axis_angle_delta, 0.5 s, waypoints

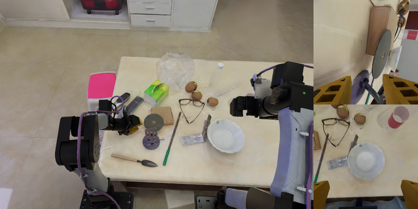R 273 -278 299, 45 -1 -89, -2 -100 0, 93. L 328 136 46, 29 -79 -54, 21 -50 84, 36. Camera -88 39 827, 57 1 -82, 4 -100 1

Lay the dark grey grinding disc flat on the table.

right position: 0.0 0.0 0.0
left position: -0.1 -0.3 0.3; rotation: -0.95 0.02 -0.31 1.7; gripper: 3.6
